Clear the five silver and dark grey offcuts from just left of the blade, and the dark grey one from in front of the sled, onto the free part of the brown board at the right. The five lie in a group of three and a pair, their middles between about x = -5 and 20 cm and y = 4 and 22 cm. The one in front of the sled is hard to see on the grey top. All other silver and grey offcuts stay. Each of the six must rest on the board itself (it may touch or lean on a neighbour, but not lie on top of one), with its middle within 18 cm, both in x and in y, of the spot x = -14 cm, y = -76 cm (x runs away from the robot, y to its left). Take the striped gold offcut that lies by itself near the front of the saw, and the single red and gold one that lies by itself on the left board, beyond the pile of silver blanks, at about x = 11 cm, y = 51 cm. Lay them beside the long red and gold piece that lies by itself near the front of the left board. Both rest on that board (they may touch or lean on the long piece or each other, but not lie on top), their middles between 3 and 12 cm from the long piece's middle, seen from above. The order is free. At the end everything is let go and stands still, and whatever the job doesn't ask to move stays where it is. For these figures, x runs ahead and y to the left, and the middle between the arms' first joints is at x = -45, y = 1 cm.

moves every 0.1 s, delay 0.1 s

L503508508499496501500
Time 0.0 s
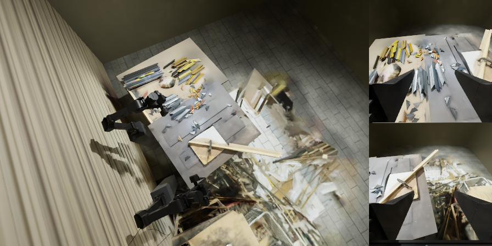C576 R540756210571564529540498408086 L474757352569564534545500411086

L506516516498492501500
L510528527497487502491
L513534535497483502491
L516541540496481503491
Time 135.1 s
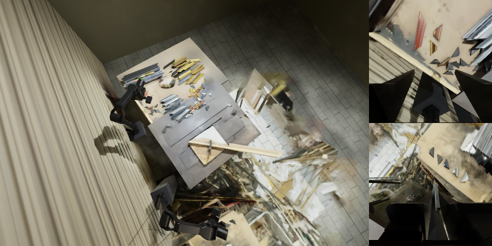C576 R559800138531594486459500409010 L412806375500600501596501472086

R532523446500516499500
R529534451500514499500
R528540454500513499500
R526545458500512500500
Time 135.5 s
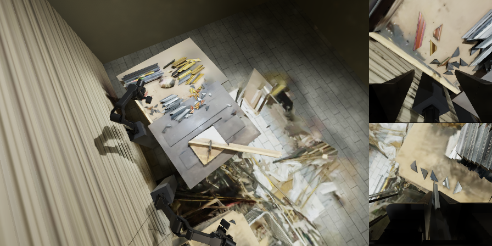C576 R571813117528594480441500419010 L412806375500600501596501472086

R525547460500511500500
R521541467500509500500
R517536473500508500500
R512528484500504500500
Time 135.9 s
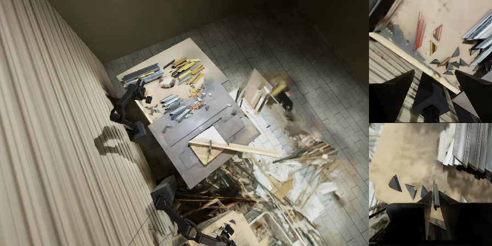C576 R579831104525594476431500428010 L412806375500600501596501472086

R508523491
R504519495
R503517497
R501510498
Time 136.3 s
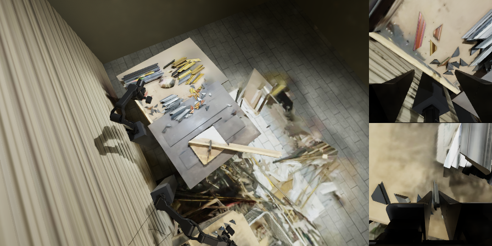C576 R581839101524594476430500429010 L412806375500600501596501472086

R500503499
R500500501500501500523
R499500500500501500523
R500500500500500500513
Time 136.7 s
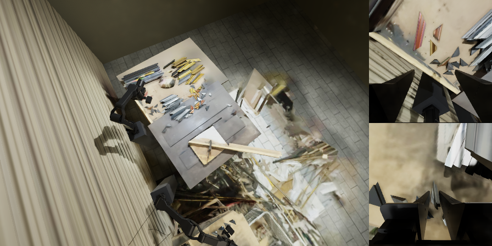C576 R581840101524594476430500429035 L412806375500600501596501472086

hold
hold
hold
hold
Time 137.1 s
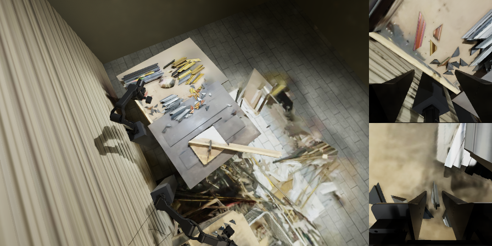C576 R581840101524594476430500429032 L412806375500600501596501472086

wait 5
R497490503
R494480505
R492471507500500500506
R491469508500500499506
R487465512500500500524
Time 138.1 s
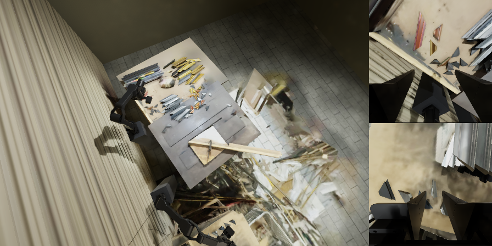C576 R578830104525594476430500429037 L412806375500600501596501472086

R484461514500500500520
R482458515500500500529
R482459515500500500517
R486468512500501500518
